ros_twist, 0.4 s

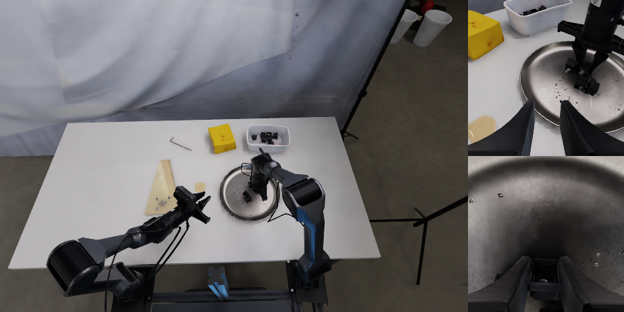R 341 -170 20, 0 0 -100, -98 -20 0, 24. L 262 45 149, 65 -63 -44, -69 -72 2, 20. Camera -117 -44 1026, 53 -3 -85, -6 -100 0

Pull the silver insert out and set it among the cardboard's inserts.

right_twist: {linear: {x: -0.005, y: 0.023, z: 0.095}, angular: {x: 0.12, y: -0.02, z: 0.10}}
right_gripper: {position: 0.000}
left_twist: {linear: {x: 0.005, y: -0.030, z: 0.004}, angular: {x: -0.07, y: -0.06, z: -0.06}}
left_gripper: {position: 0.021}
